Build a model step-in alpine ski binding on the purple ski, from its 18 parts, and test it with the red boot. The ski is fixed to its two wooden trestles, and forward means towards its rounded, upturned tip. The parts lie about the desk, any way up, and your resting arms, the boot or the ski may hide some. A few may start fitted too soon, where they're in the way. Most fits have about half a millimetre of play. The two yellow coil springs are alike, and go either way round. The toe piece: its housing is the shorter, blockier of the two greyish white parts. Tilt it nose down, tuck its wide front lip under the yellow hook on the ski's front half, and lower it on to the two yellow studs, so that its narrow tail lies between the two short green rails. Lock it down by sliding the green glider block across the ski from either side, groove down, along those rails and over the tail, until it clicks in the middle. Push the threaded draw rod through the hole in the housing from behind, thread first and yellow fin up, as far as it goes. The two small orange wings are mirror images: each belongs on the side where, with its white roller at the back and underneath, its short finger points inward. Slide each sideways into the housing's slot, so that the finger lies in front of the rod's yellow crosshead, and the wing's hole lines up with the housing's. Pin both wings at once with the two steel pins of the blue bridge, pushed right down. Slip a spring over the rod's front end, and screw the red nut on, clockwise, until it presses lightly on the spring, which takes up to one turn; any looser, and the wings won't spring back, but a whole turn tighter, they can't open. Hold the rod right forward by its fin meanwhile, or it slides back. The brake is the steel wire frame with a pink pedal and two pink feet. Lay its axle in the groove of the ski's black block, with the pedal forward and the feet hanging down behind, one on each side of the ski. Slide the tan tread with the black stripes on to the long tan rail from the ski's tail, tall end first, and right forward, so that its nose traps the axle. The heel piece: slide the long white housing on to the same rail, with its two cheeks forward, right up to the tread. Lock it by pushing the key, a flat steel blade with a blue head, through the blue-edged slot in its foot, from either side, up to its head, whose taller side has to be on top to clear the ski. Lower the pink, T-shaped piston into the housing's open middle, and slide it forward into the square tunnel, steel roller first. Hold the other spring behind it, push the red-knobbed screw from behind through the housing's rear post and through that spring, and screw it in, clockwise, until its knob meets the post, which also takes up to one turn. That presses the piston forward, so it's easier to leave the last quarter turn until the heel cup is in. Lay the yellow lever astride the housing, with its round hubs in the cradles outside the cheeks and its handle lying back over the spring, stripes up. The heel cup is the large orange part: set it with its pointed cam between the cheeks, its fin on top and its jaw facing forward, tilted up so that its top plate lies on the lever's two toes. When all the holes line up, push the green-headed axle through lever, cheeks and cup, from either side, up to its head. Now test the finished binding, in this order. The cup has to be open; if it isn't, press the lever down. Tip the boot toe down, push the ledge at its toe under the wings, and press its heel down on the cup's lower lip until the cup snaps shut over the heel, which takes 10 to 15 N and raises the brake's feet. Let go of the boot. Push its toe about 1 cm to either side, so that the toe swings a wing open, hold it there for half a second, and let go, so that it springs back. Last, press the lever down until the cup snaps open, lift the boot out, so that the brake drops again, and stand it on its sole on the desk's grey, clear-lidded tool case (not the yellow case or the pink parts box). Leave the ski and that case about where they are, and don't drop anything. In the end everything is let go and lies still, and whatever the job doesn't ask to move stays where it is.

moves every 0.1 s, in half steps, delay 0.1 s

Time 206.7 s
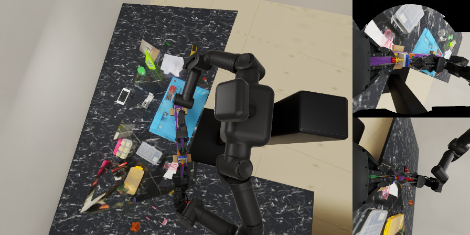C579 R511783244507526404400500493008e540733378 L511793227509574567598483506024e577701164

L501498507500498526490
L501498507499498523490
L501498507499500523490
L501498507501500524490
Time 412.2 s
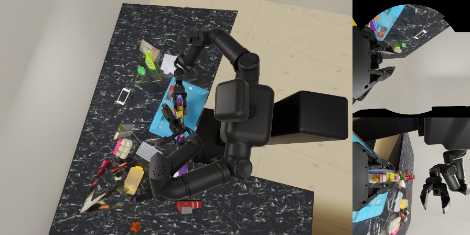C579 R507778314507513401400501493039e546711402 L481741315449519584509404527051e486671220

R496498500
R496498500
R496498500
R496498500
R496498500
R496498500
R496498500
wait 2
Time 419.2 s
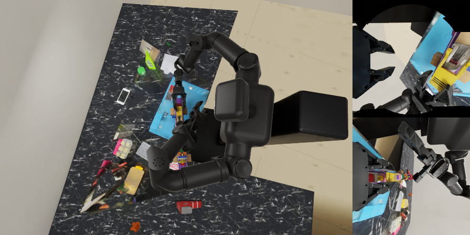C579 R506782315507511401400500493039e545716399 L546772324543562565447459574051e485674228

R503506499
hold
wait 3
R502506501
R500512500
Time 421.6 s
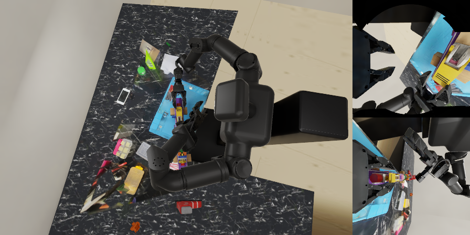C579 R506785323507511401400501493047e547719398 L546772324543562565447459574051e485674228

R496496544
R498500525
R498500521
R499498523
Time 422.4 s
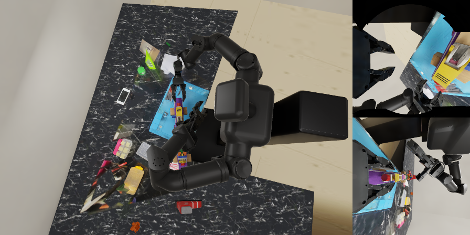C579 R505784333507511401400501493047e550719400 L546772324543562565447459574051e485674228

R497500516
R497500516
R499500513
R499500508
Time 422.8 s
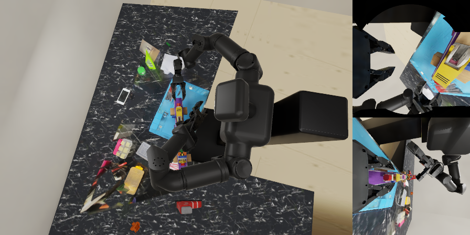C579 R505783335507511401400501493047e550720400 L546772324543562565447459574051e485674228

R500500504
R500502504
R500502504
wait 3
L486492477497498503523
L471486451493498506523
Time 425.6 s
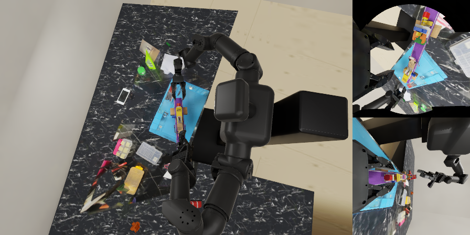C579 R505784336507511401400501494047e550720400 L518765272519584550448465578074e514640192

L454502435490496513500
L470500459492496508500
L470500459495496507500
L463502443492496509500
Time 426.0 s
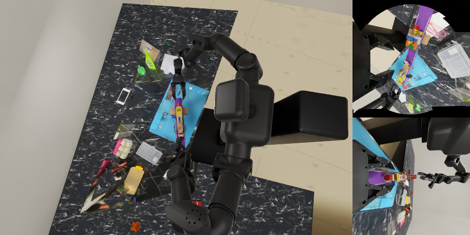C579 R505784336507511401400501494047e550720400 L512765261513588546449466579074e518634193

L456502434491494511500e517466522
L471500461495496507500e505472530
L471504455492496508500
L465504444492496509500
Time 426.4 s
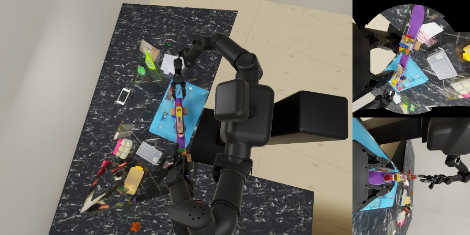C579 R505784336507511401400501494047e550720400 L506766251507591542449467579074e521630196

L458504434491496511500
L470500459495496507500e497482527
L472500458495496507500e491482535
L468506443490498509500
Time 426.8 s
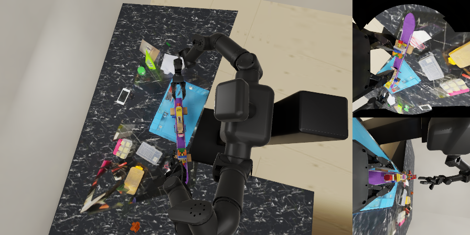C579 R505784336507511401400501494047e550720400 L500767241500593538449468580074e522628198

L462508432490496509500
L472504458495496507500
L472504458495496507500e484492532
L466504447492496509500e478490543
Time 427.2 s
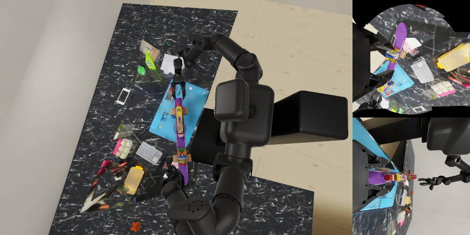C579 R505784336507511401400501494047e550720400 L494768231494594534449468580074e521627201

L465510429488496508500
L478506456493498506500
L474506459495498507500e479502530
L466506447494496508500e468504539
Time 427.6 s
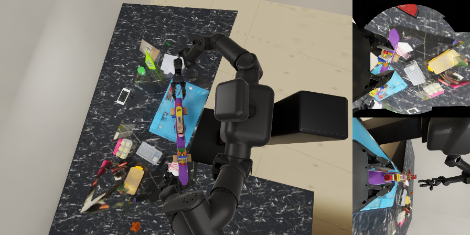C579 R505784336507511401400501494047e550720400 L488769221489595529449470580074e518626205

L465510429488496508500
L478508454491498505500
L476506459495498507500e476510525
L466508447493496510500e468516530
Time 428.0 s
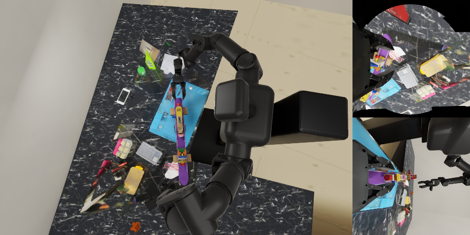C579 R505784336507511401400501494047e550720400 L483771211483596524449471581074e513628209

L465512429488496508500
L479508456494498504500
L474508459495498507500e475518518
L466510447492496509500e466524523
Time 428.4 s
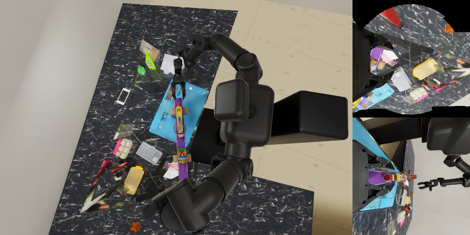C579 R505784336507511401400501494047e550720400 L477773201478596519448472581074e508631212

L466512431488496508500
L479508456493498506500
L475508457495498507500e474524515
L466510447492496508500e466534518
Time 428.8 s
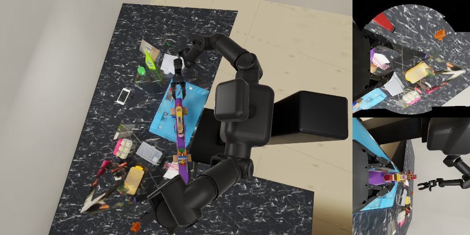C579 R505784336507511401400501494047e550720400 L471775190472595513448473581074e504635213

L466514431488496508500
L479510458493498506500
L476510459495498507500e476530510
L466512447494498508500e471540512
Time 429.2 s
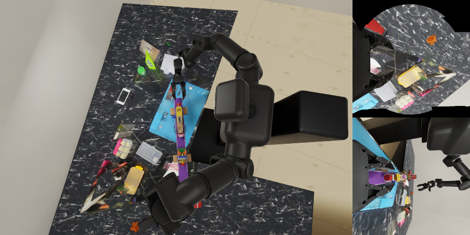C579 R505784336507511401400501494047e550720400 L466777180467594508447475581074e499641214

L465516433490498509500
L479510458493498506500
L478510460493496506500e483532504
L466514447492496508500e478544501
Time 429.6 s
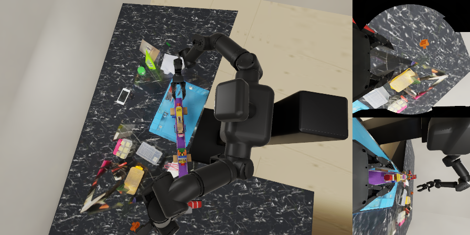C579 R505784336507511401400501494047e550720400 L460780170462593502446477581074e495648214

L464520437491498507500
L479512458493498506500
L477514462495498507500
L468520452494498508500e486548492
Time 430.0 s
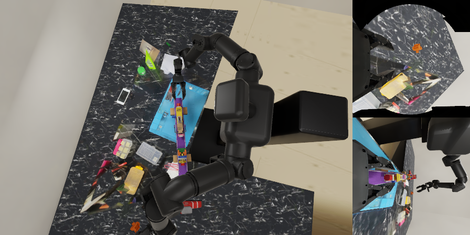C579 R505784336507511401400501494047e550720400 L455783160458591496446479581074e493656212

L465524439492496509500e484558491
L479518463494500504500
L478520465496500505500
L468524454494498508500
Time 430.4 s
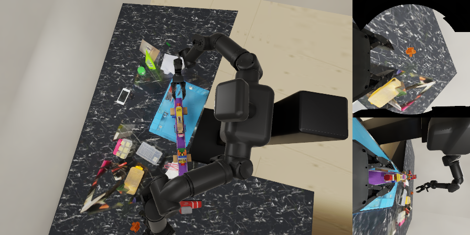C579 R505784336507511401400501494047e550720400 L449787150454588492446480582074e491664209

L468528447492496508500
L477520466495498507500
L479516474496500505500
L479516472496498505500e499532491
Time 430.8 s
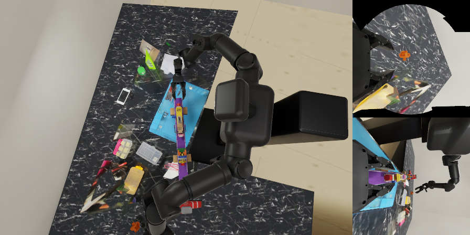C579 R505784336507511401400501494047e550720400 L445791141451586487445481581074e492671204

L480514474496498505500
L486514483
L487510486498500504500
L488506488
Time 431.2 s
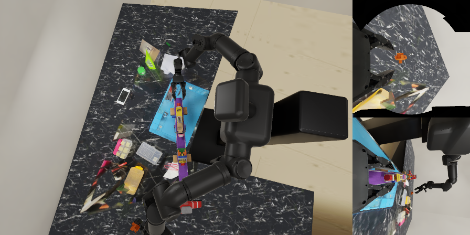C579 R505784336507511401400501494047e550720400 L442794136449584484445482581074e492676202

L491506490
L491504492498498504500
L490504493
L491506496
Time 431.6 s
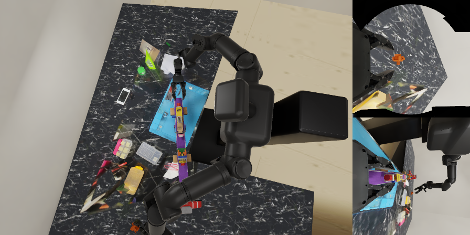C579 R505784336507511401400501494047e550720400 L441795134448583483444482581074e493678200

L492504492
L493502495
L494500498
L495500502
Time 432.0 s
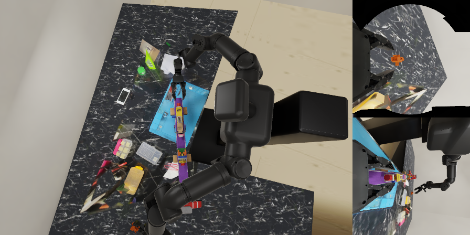C579 R505784336507511401400501494047e550720400 L440796133447583483444481581074e493680200

L497500503
L497500503
L497500503
L497500503
L497500503
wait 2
L487522499499500502500
L480540496
L486534496
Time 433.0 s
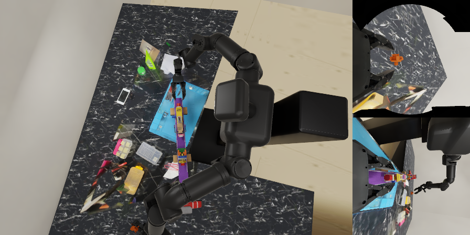C579 R505784336507511401400501494047e550720400 L438800133447583483445481581074e494683199

L489526495501500503500
L486526496
L491526496
L490520498
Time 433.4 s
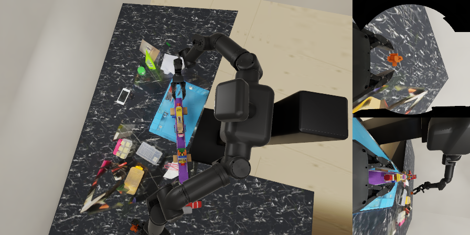C579 R505784336507511401400501494047e550720400 L435805132446582483445480581074e495689197

L493516497
L494512498
L495510496
L495508496
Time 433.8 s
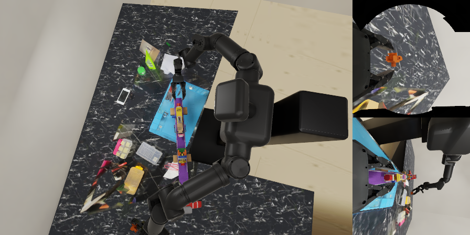C579 R505784336506511401400501494047e550720400 L434808132446582483445480581074e496693196

L495508496
L494510498
L494508498
L498504499
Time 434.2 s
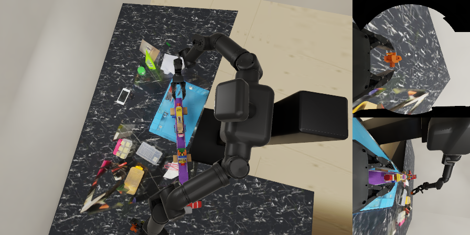C579 R505784336506511401400501494047e550720400 L433809132446582483445480581074e497695195

hold
hold
hold
L501500498499498502494
L501500498499498502494
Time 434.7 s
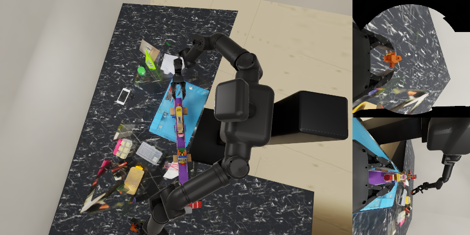C579 R505784336506511401400501494047e550720400 L433809131445582483445480581073e497696195

L501502503500500500488
L497500501500500500488
L497500501500500500488
L499500502500500500488
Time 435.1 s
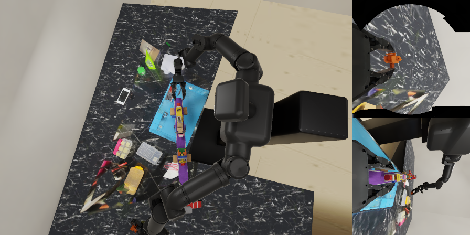C579 R505784336506511401400501494047e550720400 L433809131445582482444480581059e497696195

L500500500500500500488
L500500500500500500488
L500500500500500500488
L500500500500500500494
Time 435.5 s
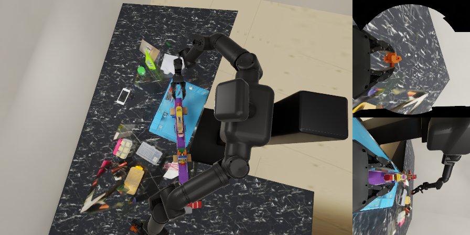C579 R505784336506511401400501494047e550720400 L433810131445582482444480581053e497696195

L500500500500500500494
L500500500500500500494
L500500500500500500504
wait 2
R493460480506492492520 L505466513503502497500
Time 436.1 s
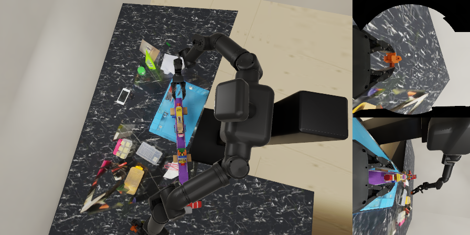C579 R505784336506511401400501494047e550716402 L433810131445582482444480581053e496693196

R488422458511486485520 L510434528504502495500
R476406459511486489515 L511436546507504494500
R482420466510488491506 L518460560510506491500
R487430469508488491500 L525474563509506489500
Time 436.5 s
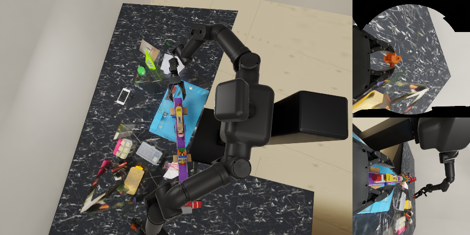C579 R502770328517518403402513485066e547703407 L437800140450586488446479581053e493682200

R492452479504492495500 L513482540505504493500
R492454479504492495500 L514482543507504494500
R492448473508490491500 L525482554508506491500
R486432466508488491500 L525476565511506489500
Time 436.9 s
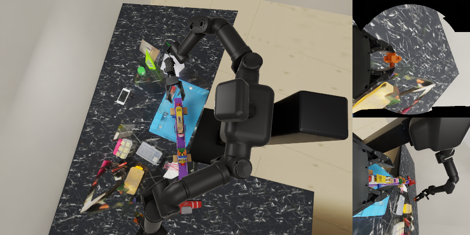C579 R501760323524521405404520480066e545693408 L441797151455589495447479582053e491675205

R492452477504492495500 L513482540507504494500
R495456476506492496500 L513482540505504493500e490484535
R493448471508490491500 L524482556508506491500e488480545
R487430464508488491500 L525478565509508489500
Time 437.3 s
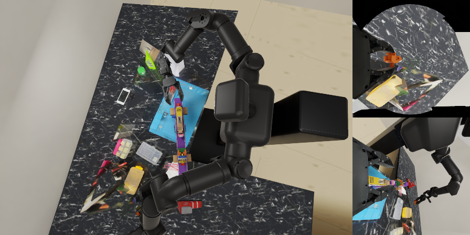C579 R499750318531524408407527476067e542685408 L445794162461592502449477583053e489669211

R492454477504492495500 L517484536505504493500
R498480490e498494499 L513482540507504494500
L525482554508506491500
L522478566508506491500
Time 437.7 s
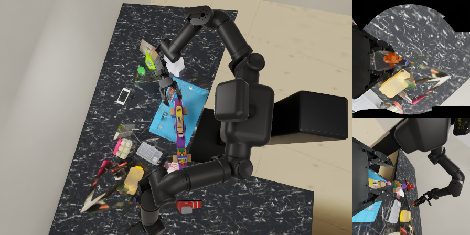C579 R498744315534525410408529473067e540681406 L450791172467594508451476584053e488665217

L515484541507504494500
L515482541507504494500
L524480556508506491500
L524476567511508489500
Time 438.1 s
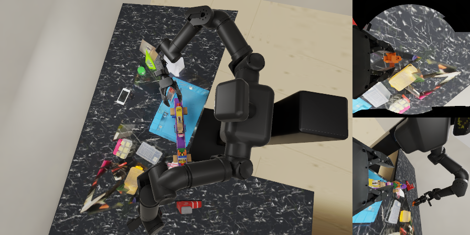C579 R498744315535525410408530473067e541681407 L455788182474595514452475584053e489660222

L514484543507504494500
L514486543507504494500
L523482558508506491500
L523478568511506489500
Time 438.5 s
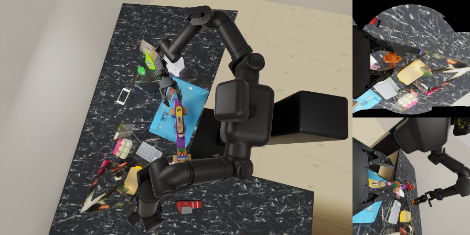C579 R498744315535525410408530473067e541681407 L459784192481596520453473584053e490655225

L512484544507504494500e512472498
L514484545507504494500e514470493
L521480559510506491500
L525478569511508489500
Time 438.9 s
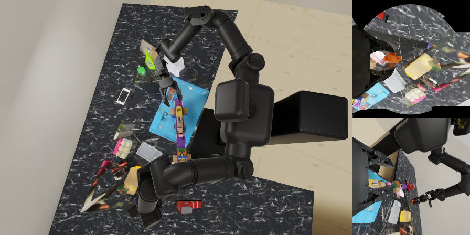C579 R498744315535525410408530473067e541681407 L464781203488596526454471584053e491650227

L514484545507504494500
L514484545507504494500e515472485
L523480558508506491500e519468480
L522476572513506490500
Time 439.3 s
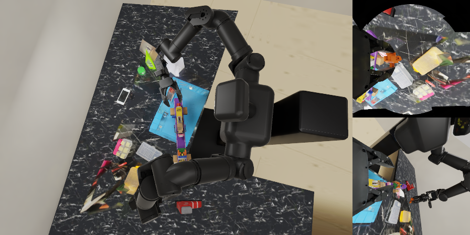C579 R498744315535525410408530473067e541681407 L468778213495595531456470584053e493646228

L513484547509504495500
L517486542507506494500e513480484
L524480556508508491500e516476477
L522474572513506490500
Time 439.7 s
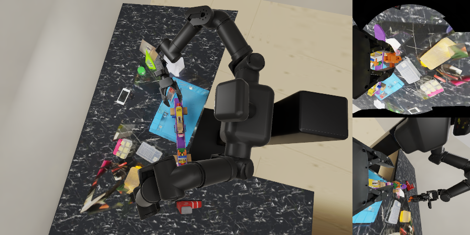C579 R498744315535525410408530473067e541681407 L473775224503593537457468584053e496642227

L513484547509504495500
L516486544507504494500
L523480558508506491500e514486473
L526478567509508489500e517486466
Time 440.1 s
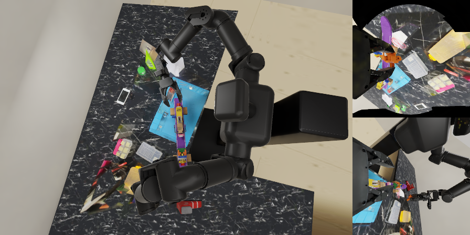C579 R498744315535525410408530473067e541681407 L477772234510591541458467584053e497640225

L512482549509504495500
L515482547509504495500
L523480558510506491500e507496483
L526478567511508489500e505498478
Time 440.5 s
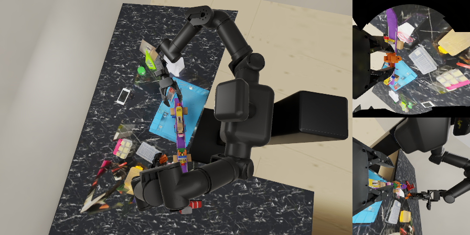C579 R498744315535525410408530473067e541681407 L481769245517587546459464584053e499638222

L513484547509504493500
L514484545507504494500
L522482555508506491500
L530480567509508489500e500506485
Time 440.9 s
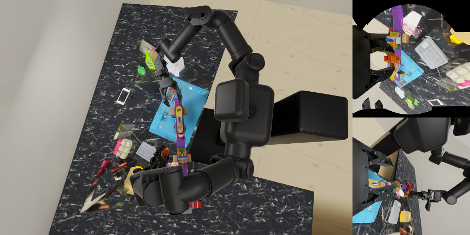C579 R498744315535525410408530473067e541681407 L486765256524583551459461582053e499639220

L517488542505504493500e502506470
L515482547509504493500
L523478560510506491500
L526480566511508489500
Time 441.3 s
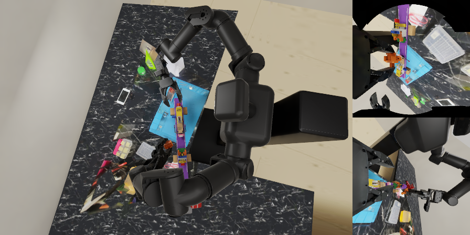C579 R498744315535525410408530473067e541681407 L490761266531578554459459582053e499640219

L518488540508506492500e496510490
L516490539505504493500e495512487
L521482557510504491500
L529478569511508489500
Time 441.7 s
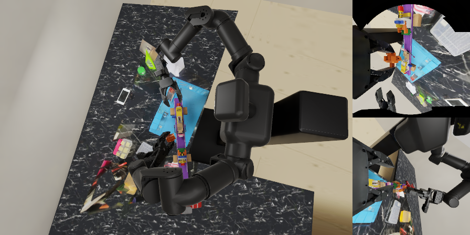C579 R498744315535525410408530473067e541681407 L494758277538572557460457581053e497642220

L519488543506506492500
L518488540507506494500e492514499
L521484552508506491500e489518500
L525478563511506489500
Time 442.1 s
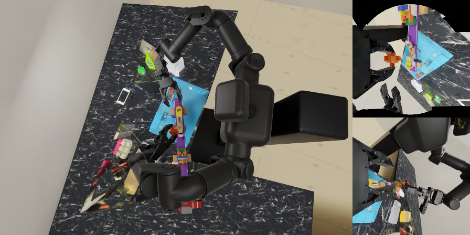C579 R498744315535525410408530473067e541681407 L499755287545567560460455580053e495644222

L519488543507504494500
L514490534505504493500
L514490534505504493500
L513492531504504495500e494516493
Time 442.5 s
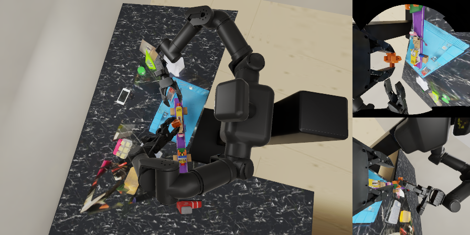C579 R498744315535525410408530473067e541681407 L502752295550561561460454579053e493647224

L511492524504502495500e495514485
L508492521506500496500
L510494517
L507494514503502499500
